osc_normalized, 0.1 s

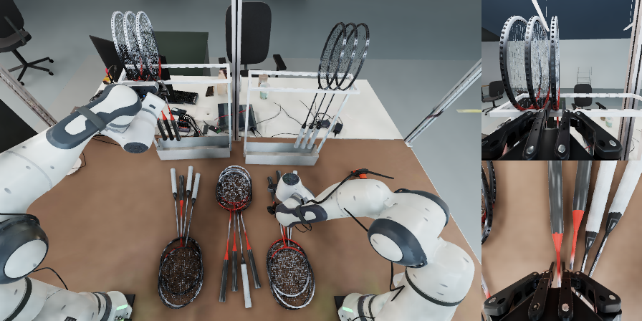R 429 -220 22, -5 -1 -100, 11 -99 1, 20. L 769 350 598, 100 6 3, 6 -100 1, 29. Camera 6 8 1116, 58 -2 -81, 1 -100 3

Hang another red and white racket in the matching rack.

[0.000, 0.000, 0.000, 0.000, 0.000, 0.000, 0.60, -0.108, -0.020, 0.001, 0.001, -0.007, 0.002, 0.37]
